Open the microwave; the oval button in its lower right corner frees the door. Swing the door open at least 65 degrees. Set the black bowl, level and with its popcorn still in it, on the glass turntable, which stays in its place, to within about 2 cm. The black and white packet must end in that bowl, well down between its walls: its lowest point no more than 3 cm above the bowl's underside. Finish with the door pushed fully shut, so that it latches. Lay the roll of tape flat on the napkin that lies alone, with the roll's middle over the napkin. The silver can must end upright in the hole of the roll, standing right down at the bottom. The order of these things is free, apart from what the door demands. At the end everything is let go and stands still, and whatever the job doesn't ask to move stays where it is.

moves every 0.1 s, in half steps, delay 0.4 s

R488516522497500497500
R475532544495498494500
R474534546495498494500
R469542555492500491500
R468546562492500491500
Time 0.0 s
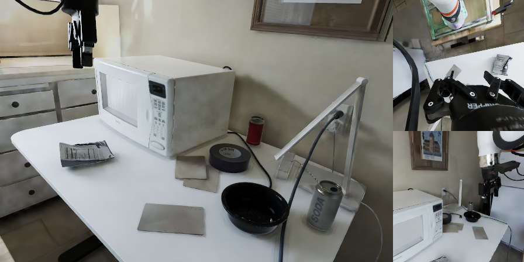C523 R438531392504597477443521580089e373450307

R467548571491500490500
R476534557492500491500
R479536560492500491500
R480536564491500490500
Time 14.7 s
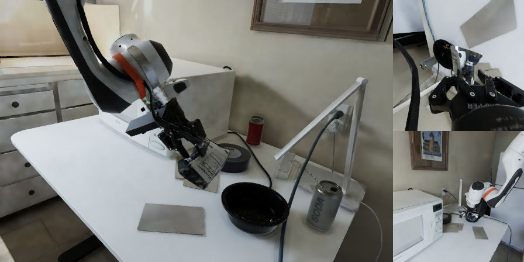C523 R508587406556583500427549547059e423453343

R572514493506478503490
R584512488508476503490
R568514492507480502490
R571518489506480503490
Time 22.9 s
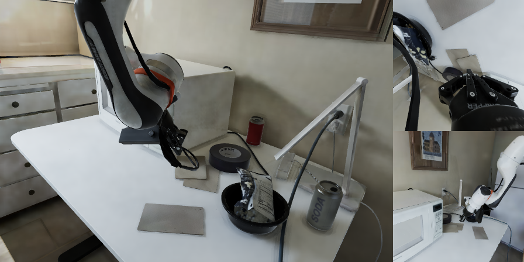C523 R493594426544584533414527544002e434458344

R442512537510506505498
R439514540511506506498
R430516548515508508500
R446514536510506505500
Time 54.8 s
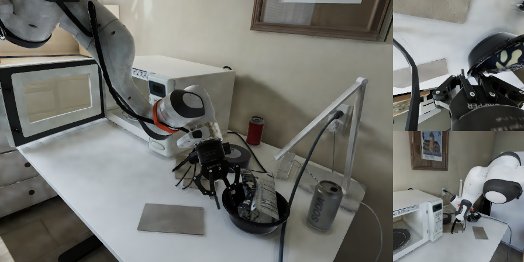C523 R528611384530569434593463504034e415497397

R506498500
R506496500
R506496497
R506496497
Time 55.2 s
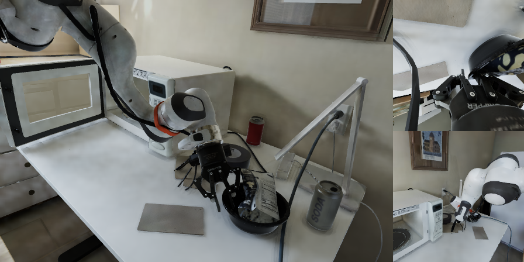C523 R528613384530569434593463503034e415499397

R506496497
R506496497
R506496497
R506496497
R506496497
R503496497
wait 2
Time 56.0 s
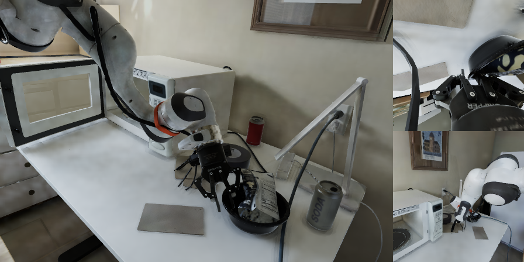C523 R529613384530569434593463504034e415499398

hold
hold
R499498501500498500465
R499500501500498500465
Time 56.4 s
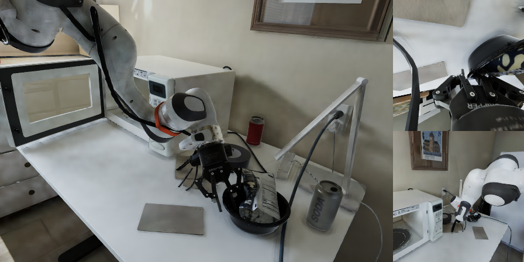C523 R529613384530569434593464504034e415500398

R499500499500500500467
R497500497500500500477
R497500497500500500486
R497500497499500501486
R497500497499500501486
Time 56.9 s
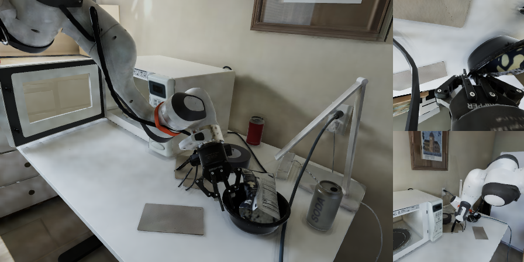C523 R529612384531569434593463505019e415500398

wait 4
R496466498
R496432498
R464400503500494500490
R429384508501488501490
R393408511503482503490
R372440509503478506490e386398458
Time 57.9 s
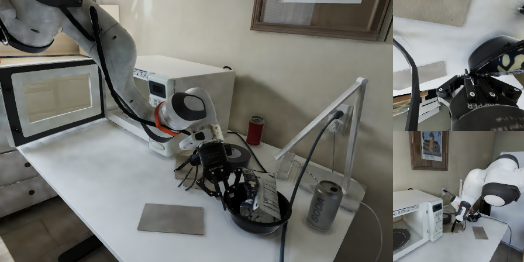C523 R530611384531569434593464506014e414499398

R368470504504476507490e390412457
R400490494503480506490
R408494492503480503490
R413494493503480503490
